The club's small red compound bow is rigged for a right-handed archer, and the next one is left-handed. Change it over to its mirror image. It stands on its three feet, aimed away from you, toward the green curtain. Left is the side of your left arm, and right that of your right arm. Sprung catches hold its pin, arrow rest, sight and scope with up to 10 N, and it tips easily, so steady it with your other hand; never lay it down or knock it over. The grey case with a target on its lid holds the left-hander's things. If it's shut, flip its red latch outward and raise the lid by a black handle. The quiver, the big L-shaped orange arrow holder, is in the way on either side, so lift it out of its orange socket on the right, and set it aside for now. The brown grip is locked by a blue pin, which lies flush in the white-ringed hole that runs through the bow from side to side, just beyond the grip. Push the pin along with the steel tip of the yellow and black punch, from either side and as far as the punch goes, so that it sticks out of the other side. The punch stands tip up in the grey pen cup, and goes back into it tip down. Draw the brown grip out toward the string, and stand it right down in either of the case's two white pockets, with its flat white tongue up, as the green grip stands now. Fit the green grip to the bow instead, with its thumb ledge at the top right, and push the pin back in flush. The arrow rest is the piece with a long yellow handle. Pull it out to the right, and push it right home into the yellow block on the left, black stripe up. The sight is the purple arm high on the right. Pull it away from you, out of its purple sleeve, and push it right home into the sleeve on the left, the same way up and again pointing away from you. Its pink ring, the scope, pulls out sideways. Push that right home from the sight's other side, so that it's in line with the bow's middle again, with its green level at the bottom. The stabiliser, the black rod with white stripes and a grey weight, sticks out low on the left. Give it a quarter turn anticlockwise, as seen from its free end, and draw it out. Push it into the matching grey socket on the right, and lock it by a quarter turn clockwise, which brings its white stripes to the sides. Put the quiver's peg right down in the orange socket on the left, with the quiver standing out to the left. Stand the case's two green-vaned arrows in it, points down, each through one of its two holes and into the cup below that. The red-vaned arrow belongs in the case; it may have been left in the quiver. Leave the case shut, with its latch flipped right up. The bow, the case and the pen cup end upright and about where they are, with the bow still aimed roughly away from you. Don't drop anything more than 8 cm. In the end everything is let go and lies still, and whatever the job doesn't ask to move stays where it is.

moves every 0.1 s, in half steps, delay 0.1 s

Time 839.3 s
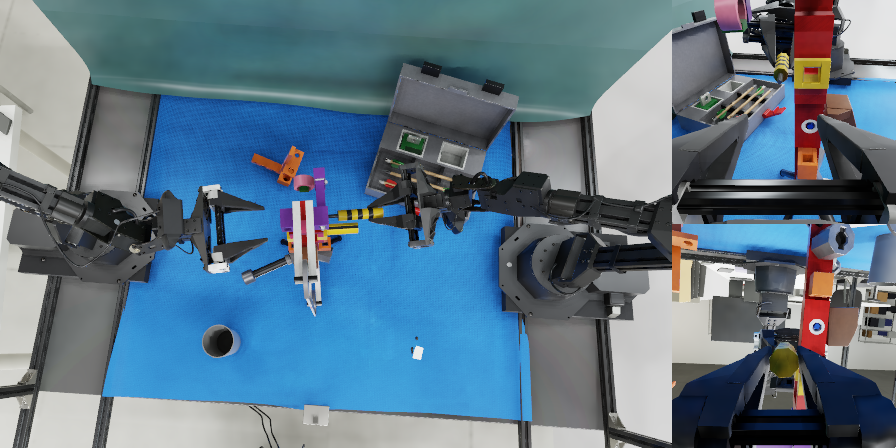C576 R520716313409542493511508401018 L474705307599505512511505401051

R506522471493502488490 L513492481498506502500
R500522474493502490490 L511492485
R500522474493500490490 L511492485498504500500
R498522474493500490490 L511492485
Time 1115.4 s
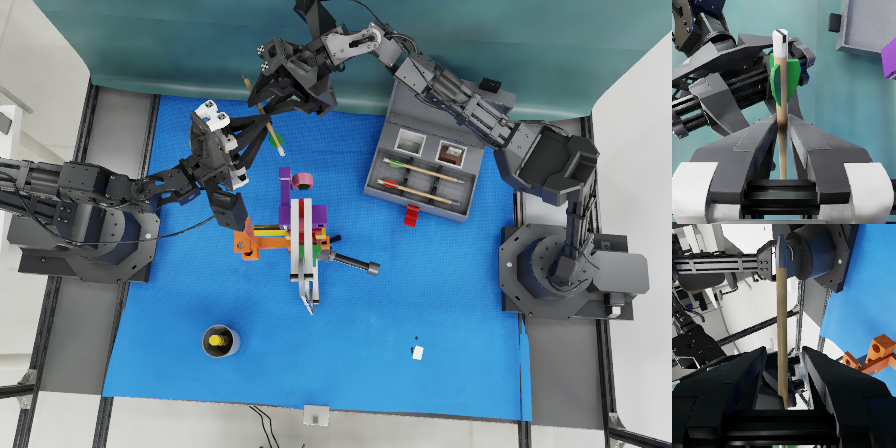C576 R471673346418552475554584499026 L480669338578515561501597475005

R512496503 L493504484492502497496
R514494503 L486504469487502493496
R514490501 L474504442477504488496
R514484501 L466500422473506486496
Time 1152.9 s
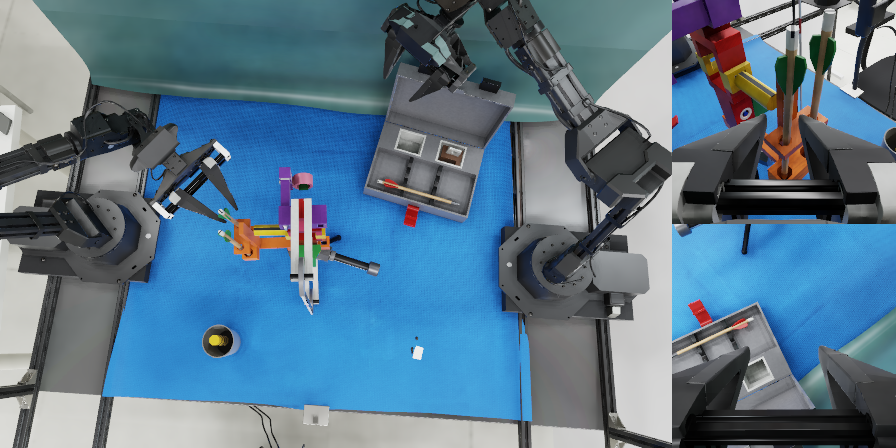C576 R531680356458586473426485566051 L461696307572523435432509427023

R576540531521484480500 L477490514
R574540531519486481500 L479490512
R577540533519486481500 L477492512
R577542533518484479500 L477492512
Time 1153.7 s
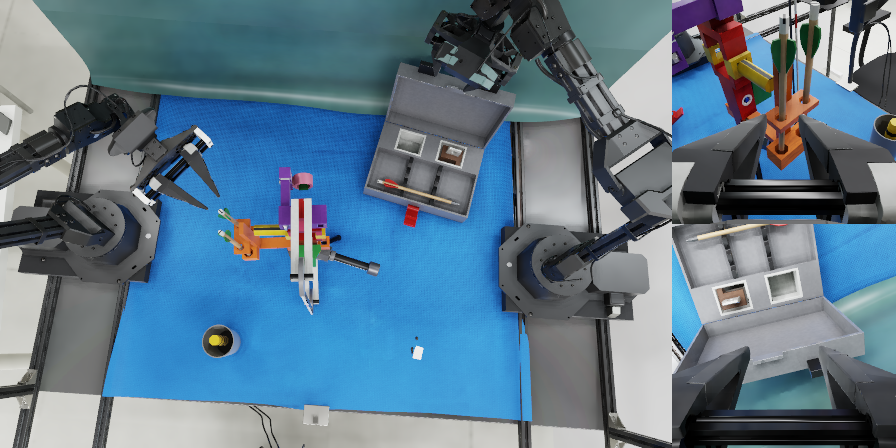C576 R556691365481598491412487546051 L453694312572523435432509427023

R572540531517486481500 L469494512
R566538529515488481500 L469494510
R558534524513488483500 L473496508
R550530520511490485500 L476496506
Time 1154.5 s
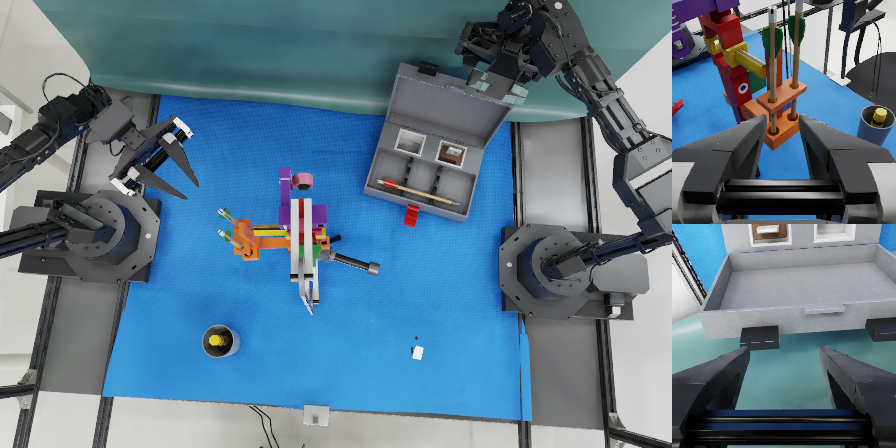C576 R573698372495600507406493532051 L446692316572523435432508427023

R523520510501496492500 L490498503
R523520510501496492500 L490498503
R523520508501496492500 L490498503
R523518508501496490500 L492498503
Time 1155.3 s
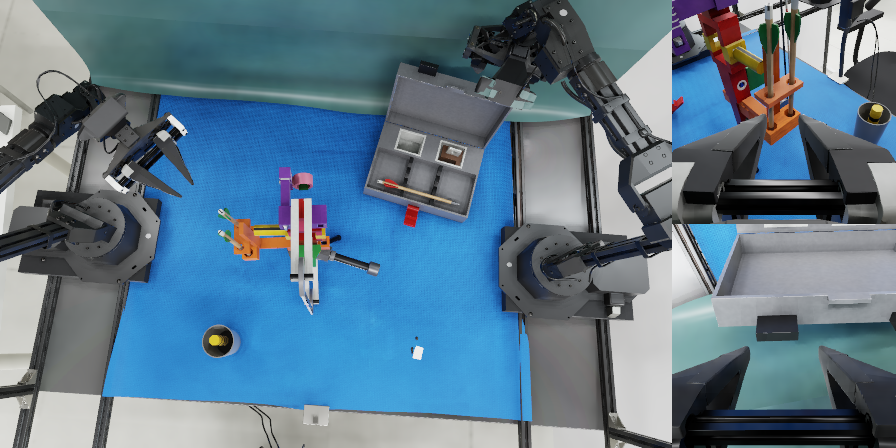C576 R578700374498599512404495529051 L443692317572523435432508427023

R506512504
R506512504496498494500
R506512504
R502510504
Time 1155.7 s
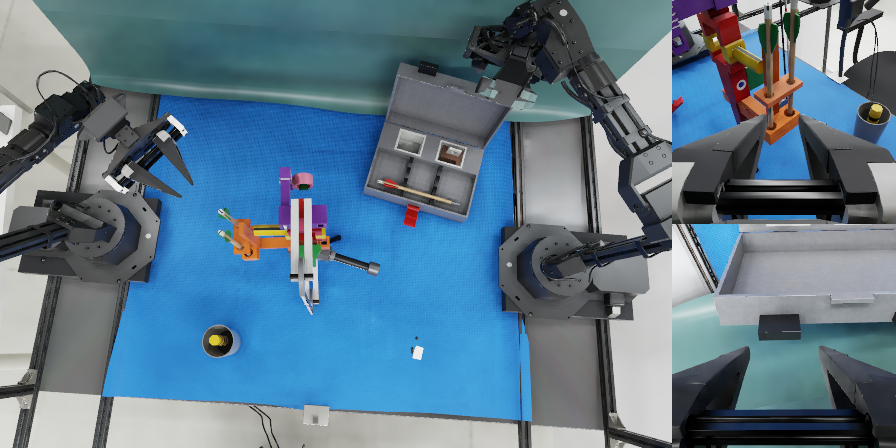C576 R578700374499599511404496529051 L443692317572523435432508427023

R500506504
R500504502
hold
hold
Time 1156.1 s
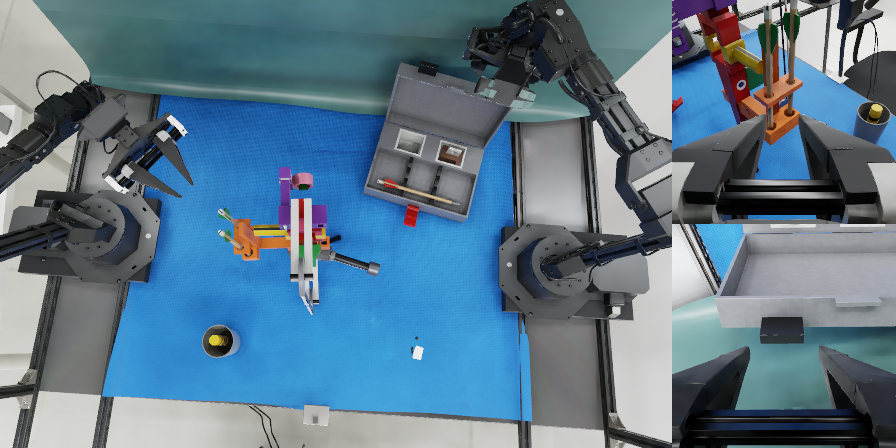C576 R579701374501600510404498528051 L443692316572523435432508427023

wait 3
R500506502
R500516502
R502526500
R504540496
R504540496498502500500
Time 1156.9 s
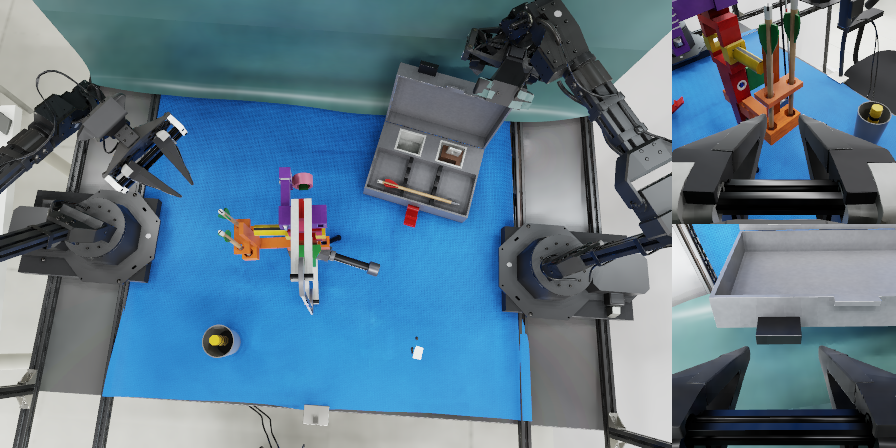C576 R578703375500599511404497528051 L443692317572523435432508427023

R504534496
R504524494
R501516492
R502512494
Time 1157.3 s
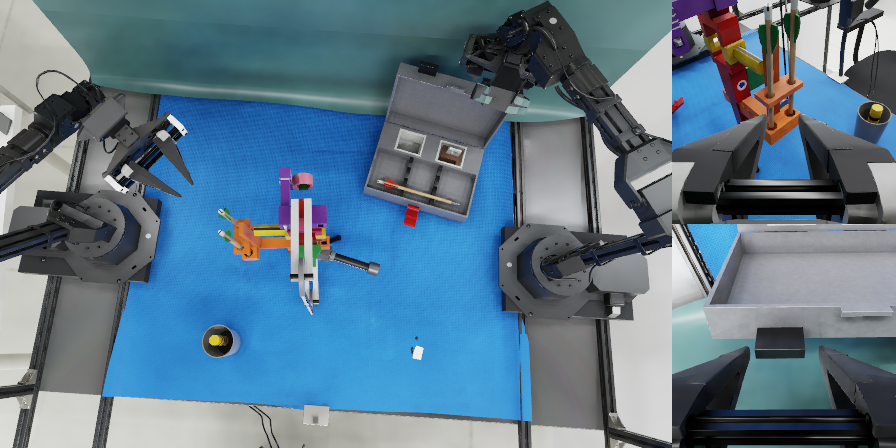C576 R579707375500599511404497528051 L443692317572523435432508427023

R502510494
R502510494
R502508494
R502506494496502500494
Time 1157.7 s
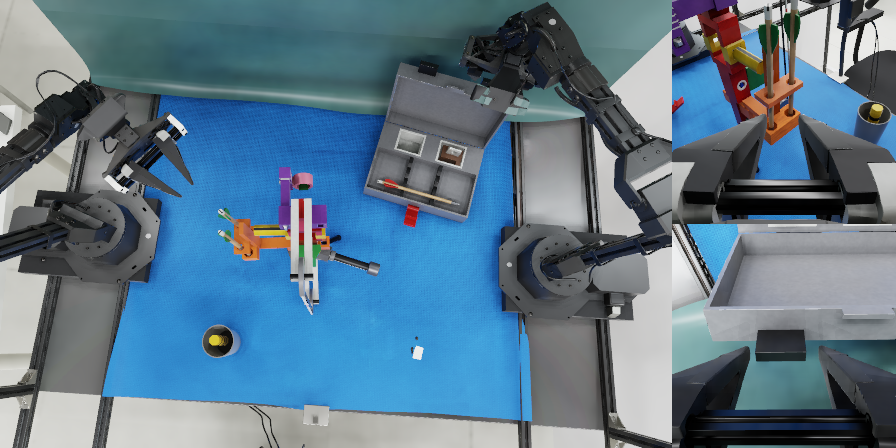C576 R579708375500599511404497528051 L443692317572523435432508427023

R500504496498502500494
R500502498498502500488
R500502500500500500488
R500500500500500500488
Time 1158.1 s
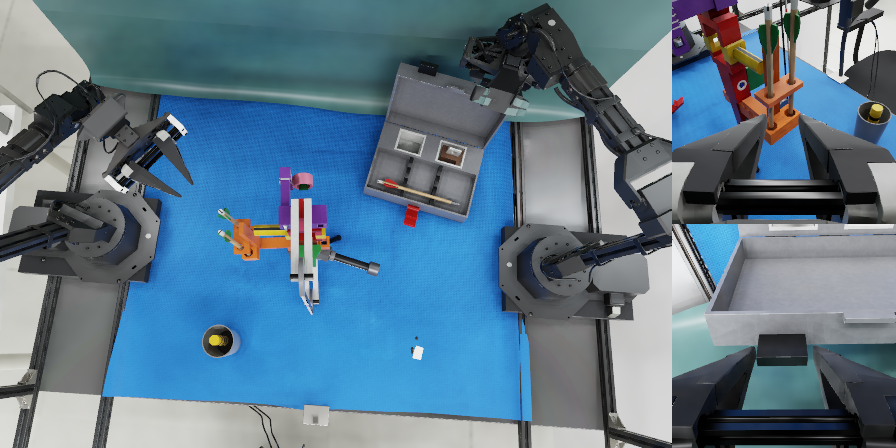C576 R579709374500600510404497529040 L443692317572523435432508427023

R498500498500500500488
R498500500500500500488
R498500500500500500494
R498500500500500500494
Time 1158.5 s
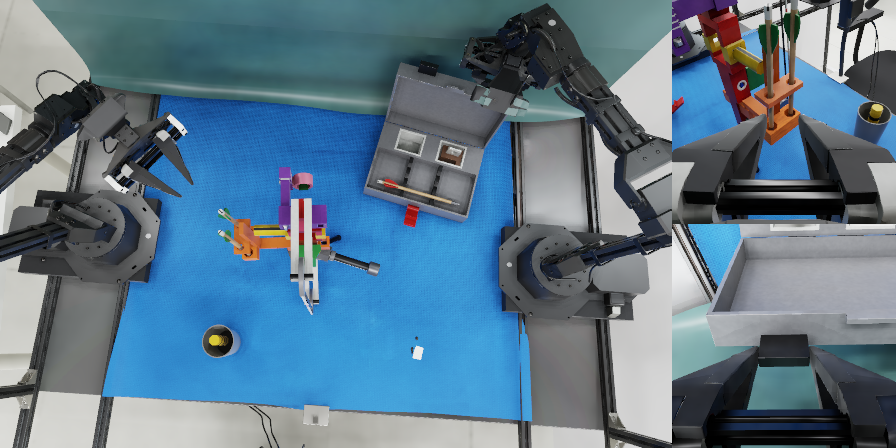C576 R579709374500600510404498529036 L443692317572523435432508427023

R498500500500500500494
R498500500500500500504
R495496488508500497500
R492494477518500495500
R485492457529498490500
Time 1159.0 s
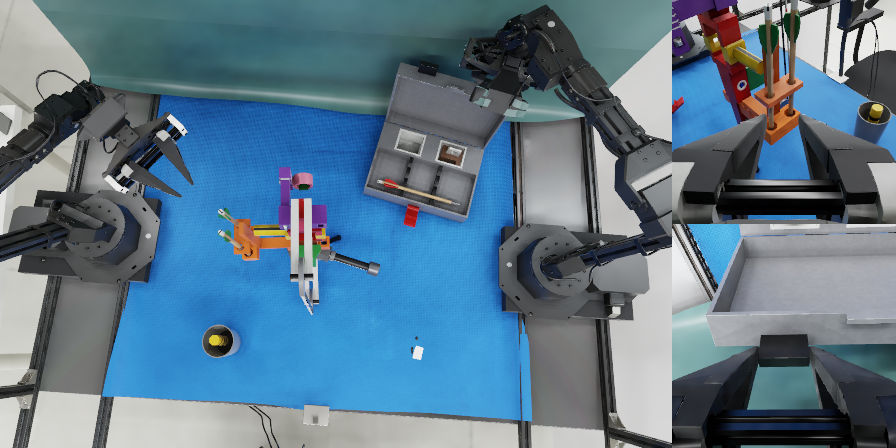C576 R579709374501599512405498530036 L443692317572523435432508427023

R480490441537498489500
R477494433541496487500
R477498431541496487500
R477504431541496487500
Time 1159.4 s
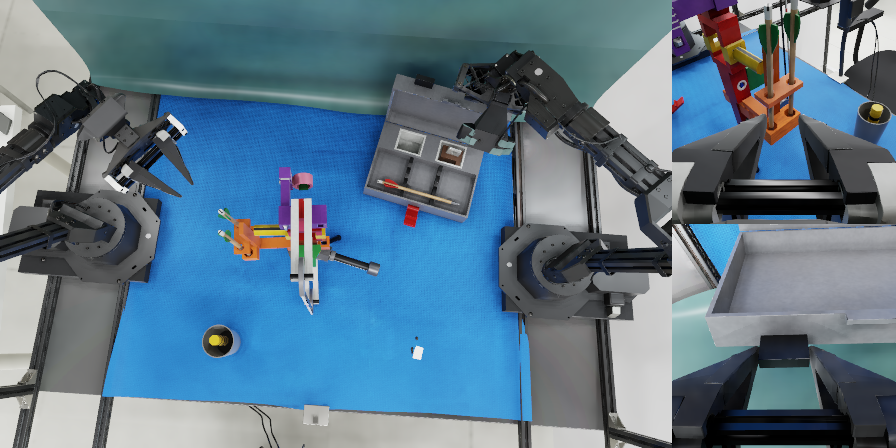C576 R576708365509594534405498530036 L443692317572523435432508427023

R477506433541496487500
R477510435543496485500
R477516435543496485500
R477522433539494485500
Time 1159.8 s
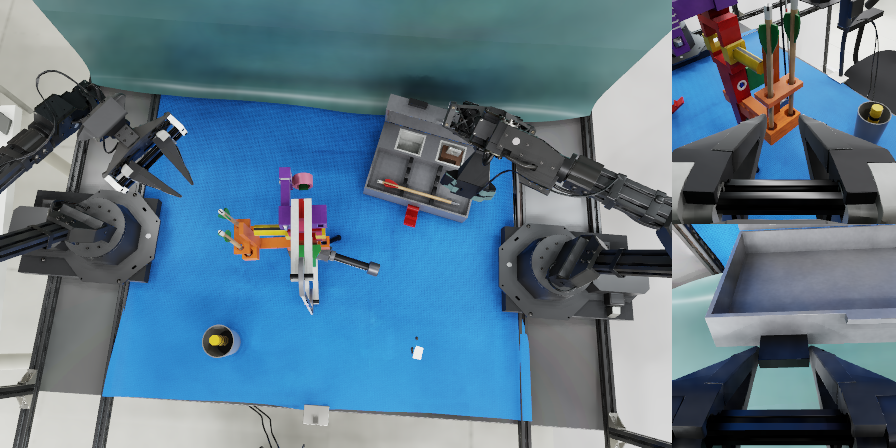C576 R573709354516581556405498530036 L443692317572523435432508427023

R477528433535494485500
R477534433523494490500
R477538435512494493500
R479546437502496496500
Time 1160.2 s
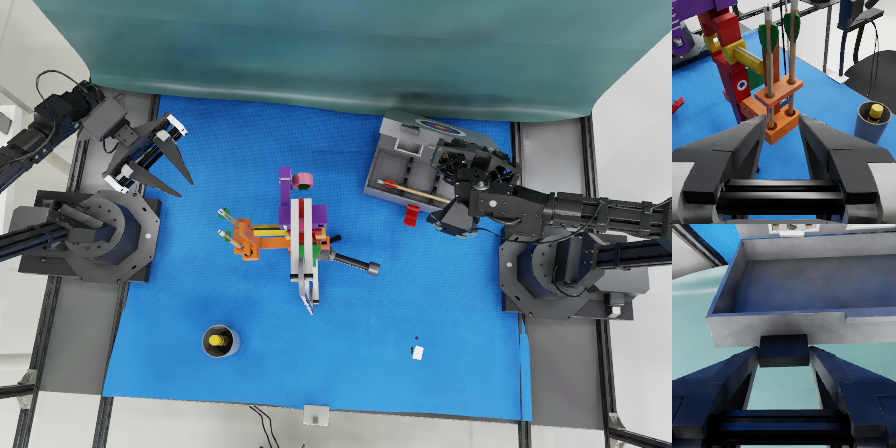C576 R569714343520568570405497530036 L443692317572523435432508427023

R480550439496496496500
R480556443492496499500
R480560445492496499500
R482566451492496499500
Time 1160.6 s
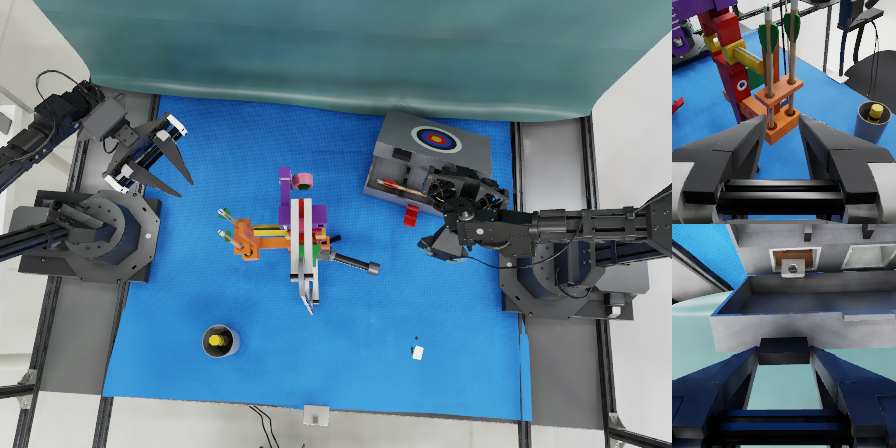C576 R566722333520569569405497530036 L443692317572523435432508427023

R485568455492496501500
R485570461490496501500
R488568467492496501500
R492548478494496498500
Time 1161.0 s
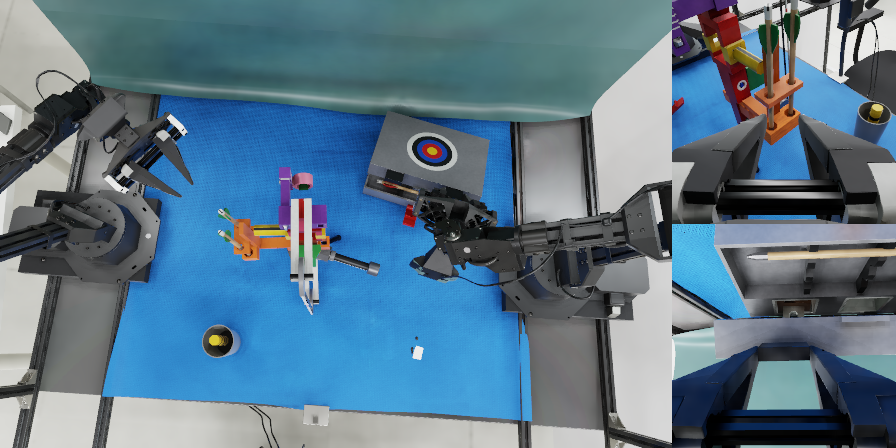C576 R563733326519573566404498530036 L443692317572523435432508427023

R495542484496496500500
R495542486496496500500
R495540488496496500500
R497528492
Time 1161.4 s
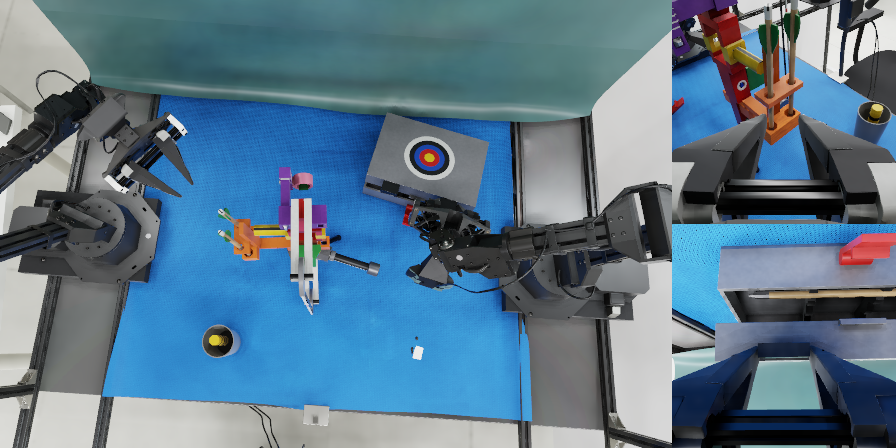C576 R562741323518575564404498529036 L443692317572523435432508427023

R498524494498498500500
R498522496
R498522496498498500500
R500520496
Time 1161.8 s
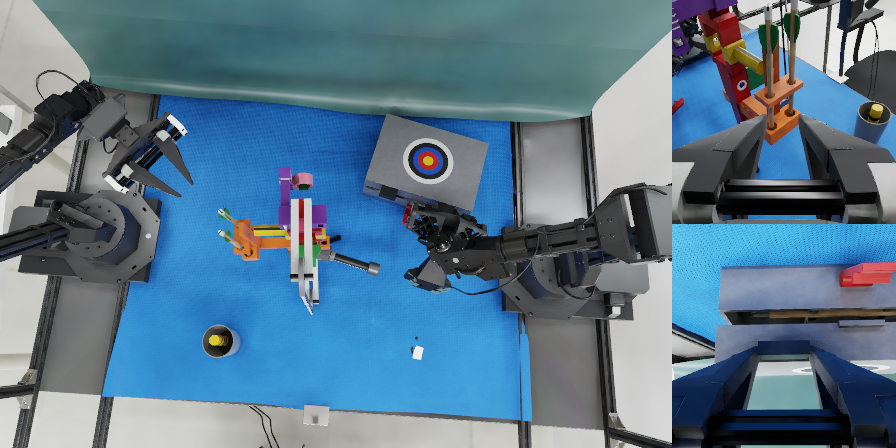C576 R562744322517576562404498529036 L443692317572523435432508427023

R500520496498498500500
R500520496
R500516498
R500510498
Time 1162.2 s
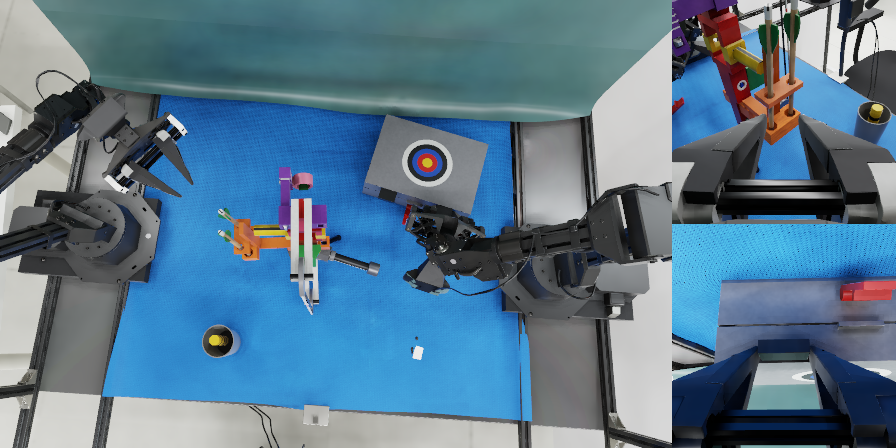C576 R562747321517577562404498529036 L443692317572523435432508427023

R500508498
R500508498
R500508498
R500506498
R500506498
R500506498
R500508498
R500504500500498500490
R498500502500500500490
R498502502500500500517
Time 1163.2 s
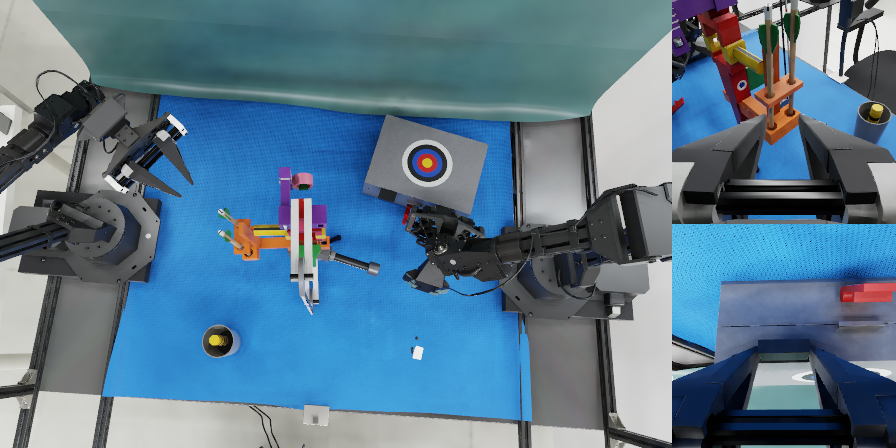C576 R562747321517577562404498529036 L443692317572523435432508427023

R498502502500500500517
R498500502502498500512
hold
hold
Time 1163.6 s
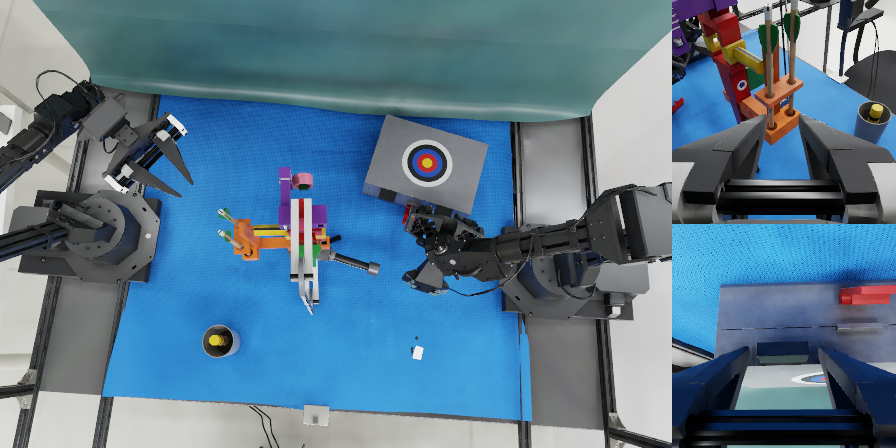C576 R562748321517577562405497530052 L443692317572523435432508427023

hold
hold
R497486490
R494472478
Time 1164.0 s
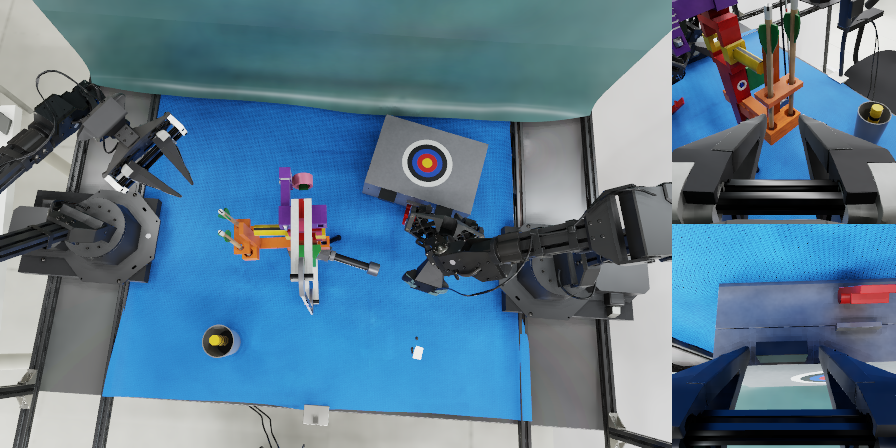C576 R562748321517576562404497529052 L443692317572523435432508427023

R475464464494500502500
R457458455488500507500
R439484456481498509500
R429510463473498512500
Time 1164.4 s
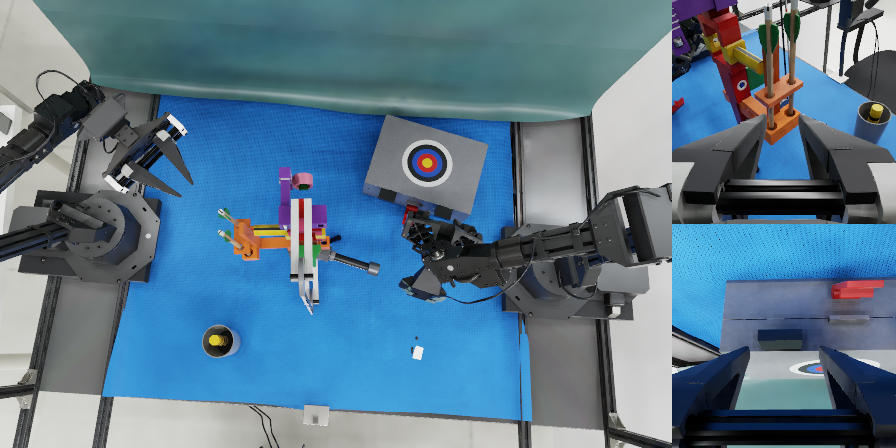C576 R558743316517579559405499530052 L443692317572523435432508427023

R438520472477498510500
R449528482477500510500
R457532487478500508500
R463530489480500507500
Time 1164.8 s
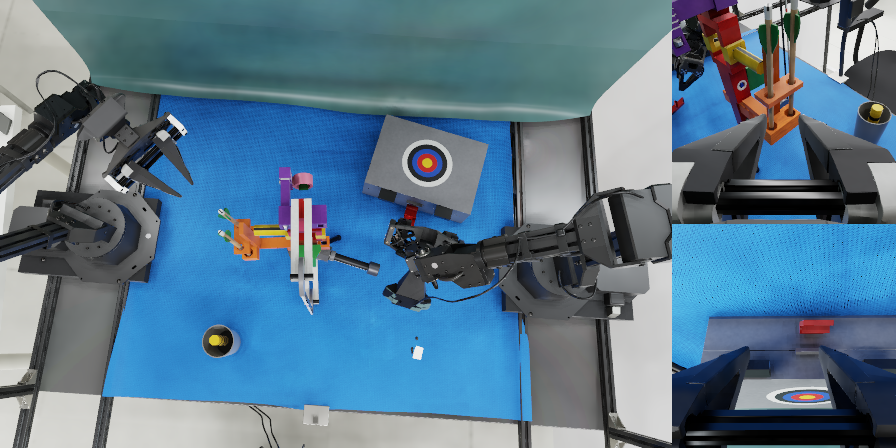C576 R549747311513587548404499529052 L443692317572523435432508427023

R467524490484500507500
R471518492486500507500
R478510496490500505500
R480506501492502505460
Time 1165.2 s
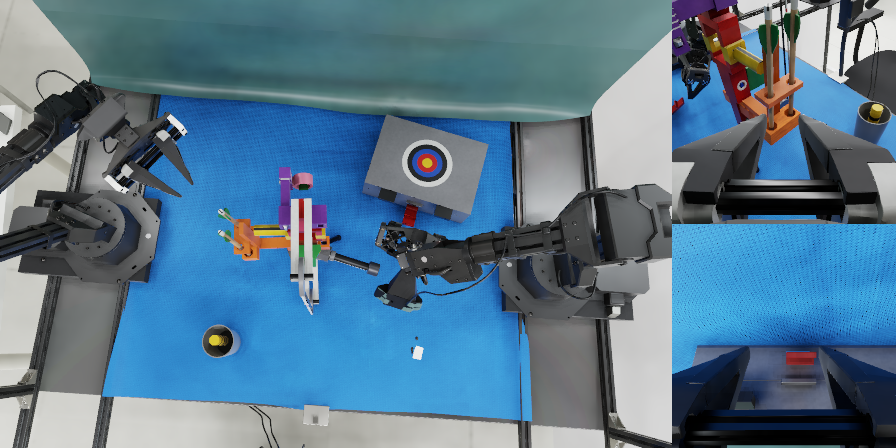C576 R545752309511591540404499528052 L443692317572523435432508427023

R484508505492502505460
R483508509490502507462
R483508509490500507481
R483508509490500507500
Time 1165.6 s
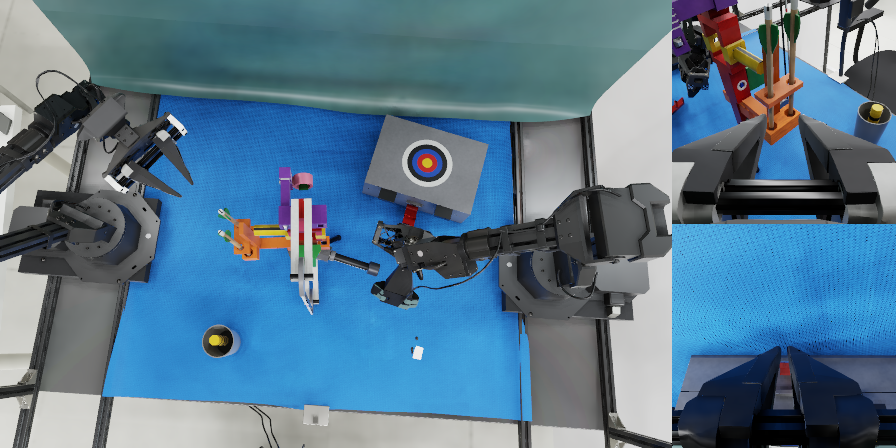C576 R544754310510593536404499529002 L443692317572523435432508427023

R484506507492500505500
R486502505496502504500
R488496503
R490494501
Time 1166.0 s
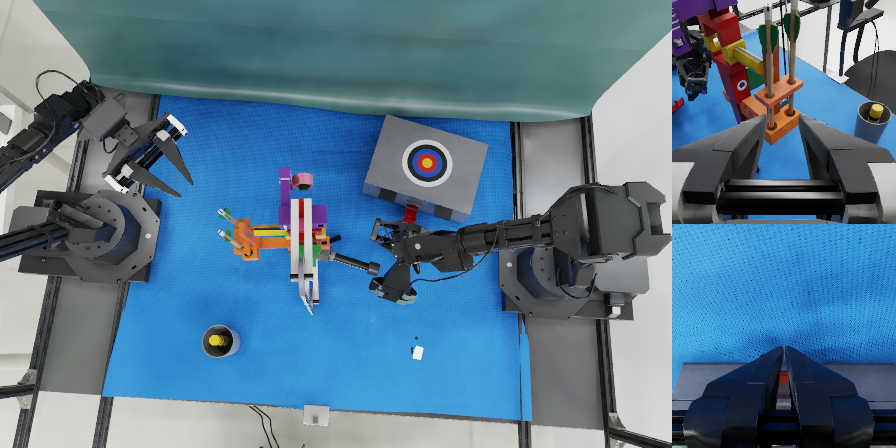C576 R543756311509594533404499529000 L443692317572523435432508427023

R490494501
R490494501
R492496501
R494496500
R496496502
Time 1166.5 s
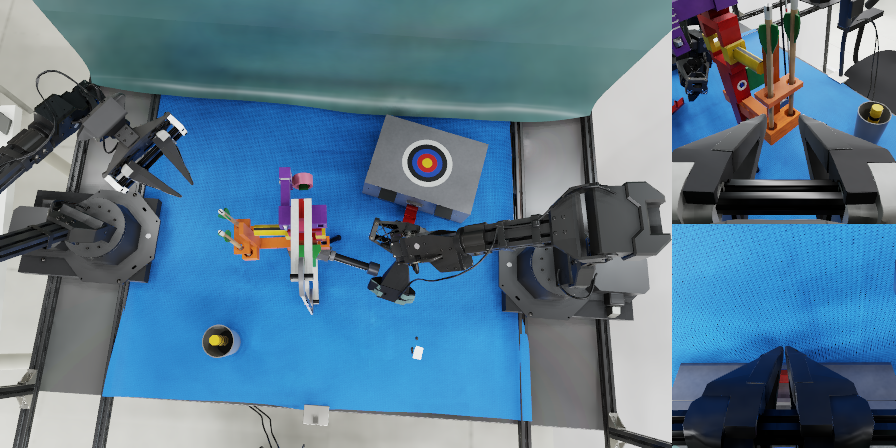C576 R542755311509594533404498529000 L443692317572523435432508427023

hold
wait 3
R502512504
R505528510498498500500
R511514519
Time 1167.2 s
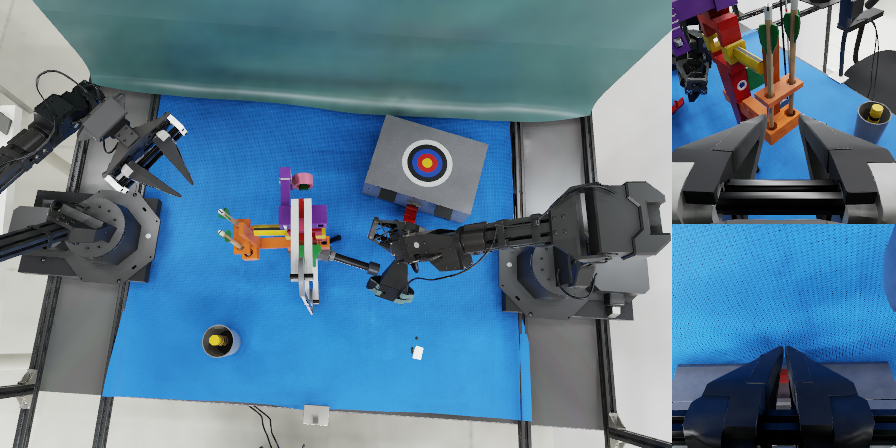C576 R541756311507594533405497530000 L443692317572523435432508427023

R522496524
R524478528
R522466528
R523468534
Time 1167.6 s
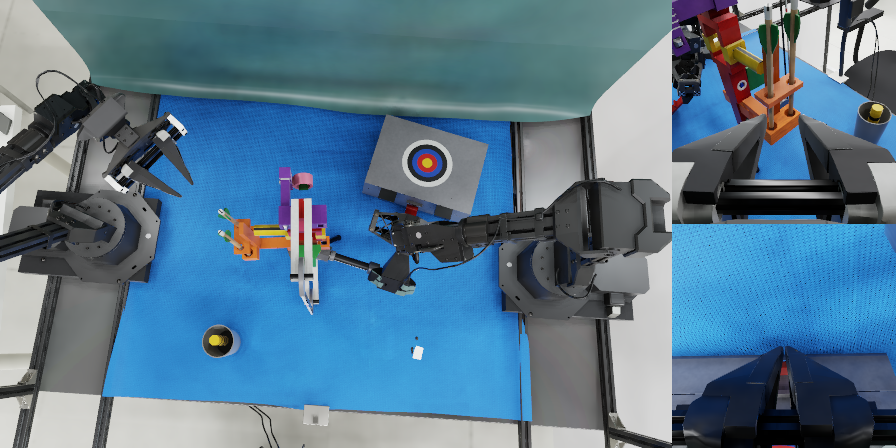C576 R542754315506594532404497528000 L443692317572523435432508427023

R525472542
R523480540
R519484537
R516492527
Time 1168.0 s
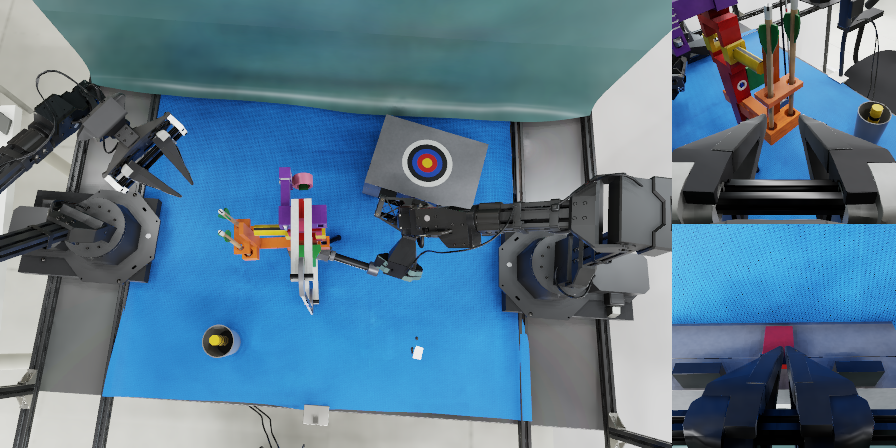C576 R544749322507594532404497529000 L443692317572523435432508427023

R512496521
R509500511
R509500507
R509500507
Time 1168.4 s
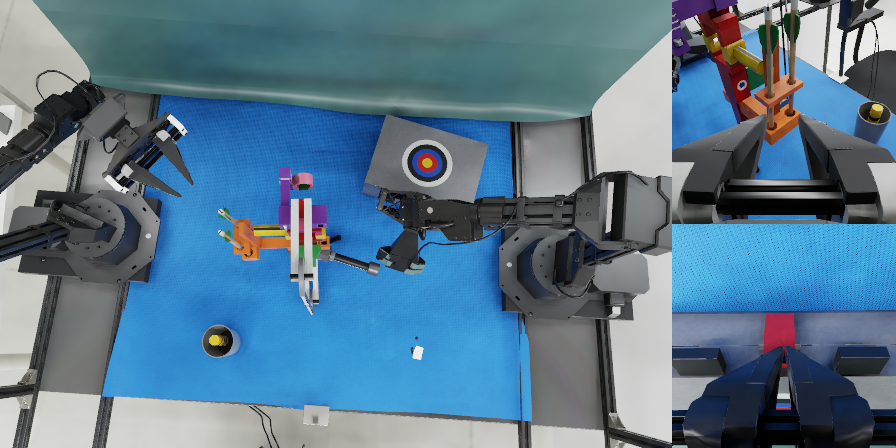C576 R545748324507595532404498529000 L443692317572523435432508427023

R509500507
R506500500
R503500492
R501488486
R499476480
R495454482
R493440486
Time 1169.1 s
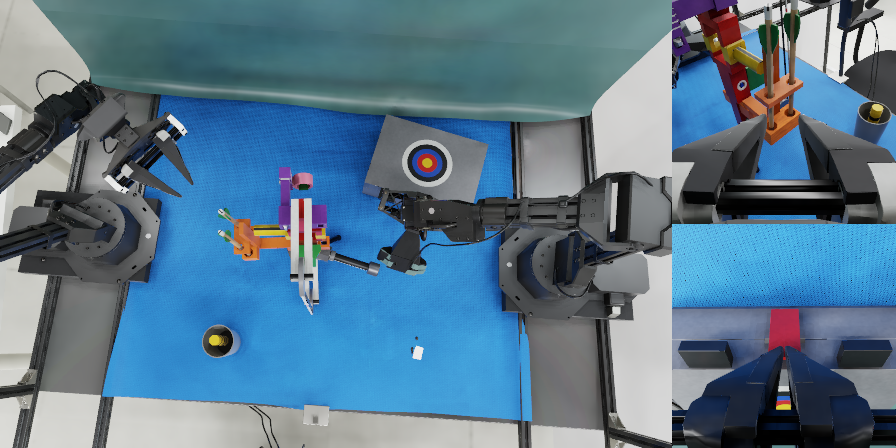C576 R546745323509594532404499530000 L443692317572523435432508427023

R495444488500498502540
R493452490500498502540
R493472490500498502530
R493486490500496500510
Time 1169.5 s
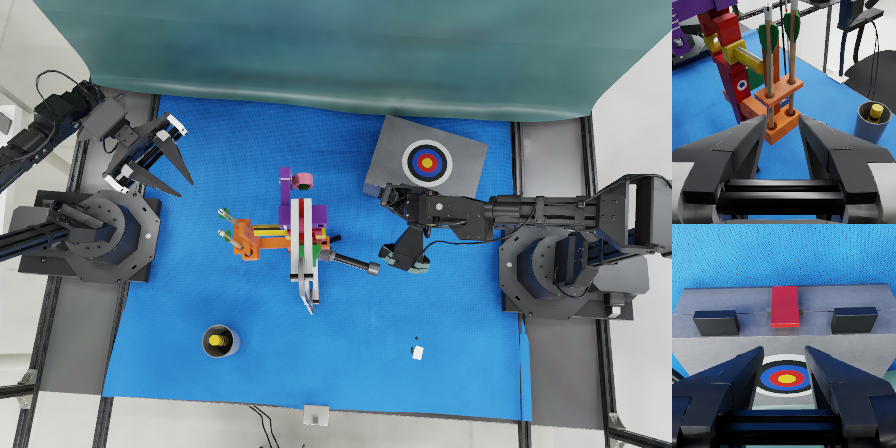C576 R546736323508594533405498531035 L443692317572523435432508427023

R493494490
R491498491
R493498490
R491498491
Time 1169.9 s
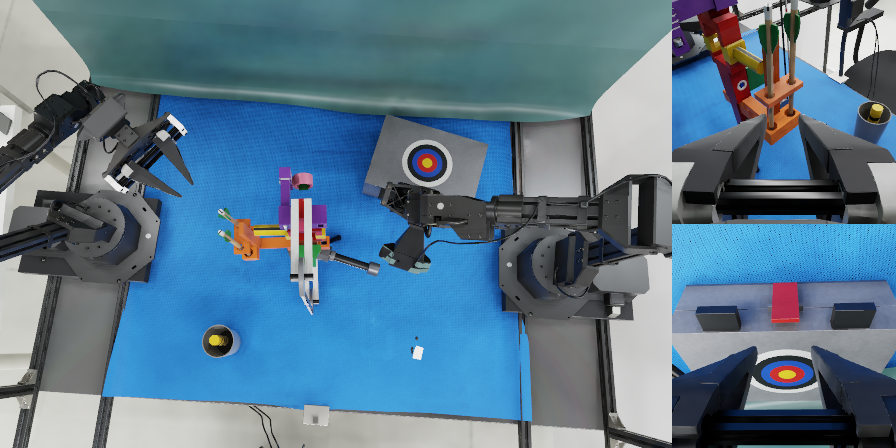C576 R546735323508594533405498530040 L443692317572523435432508427023

R496500494
R498500496
hold
hold
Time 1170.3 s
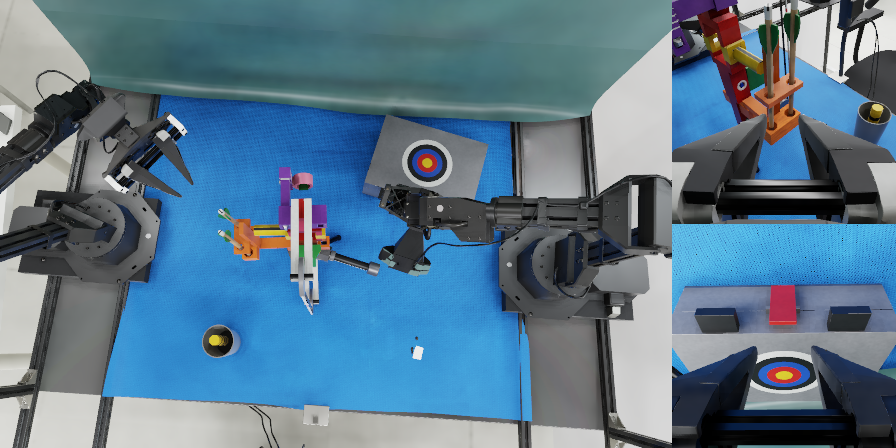C576 R545735322507594533404497529040 L443692317572523435432508427023

hold
hold
hold
hold
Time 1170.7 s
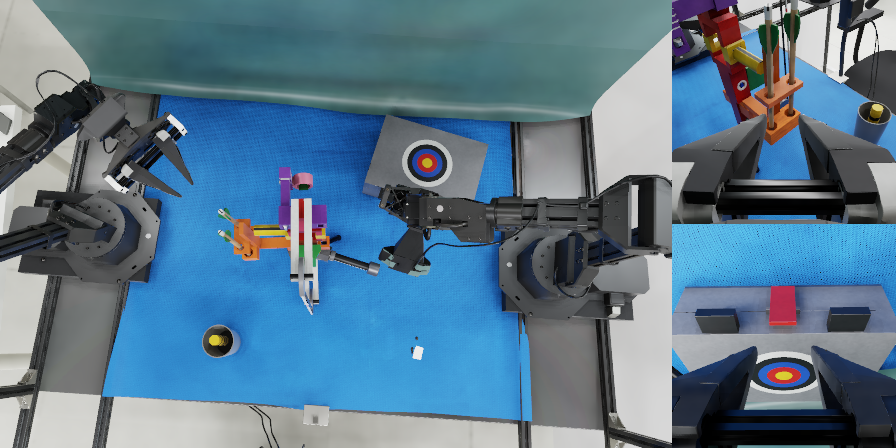C576 R545735322507594533404497529040 L443692317572523435432508427023

hold
hold
hold
hold
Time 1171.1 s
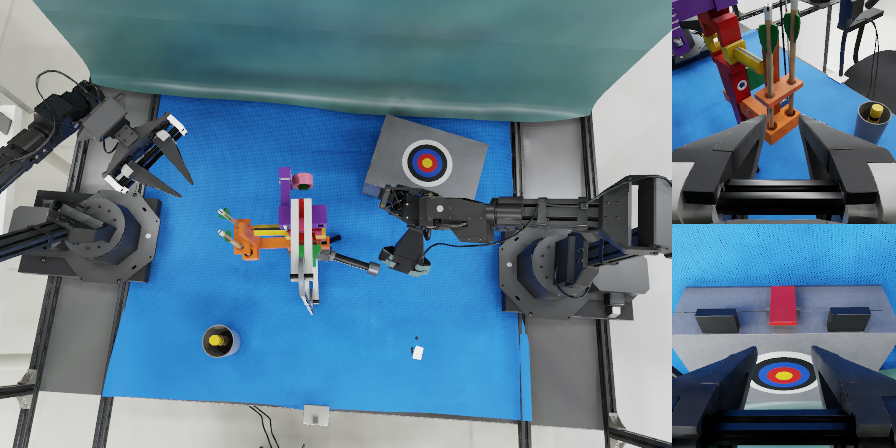C576 R545735322507594533404498529040 L443692317572523435432508427023

hold
hold
hold
hold
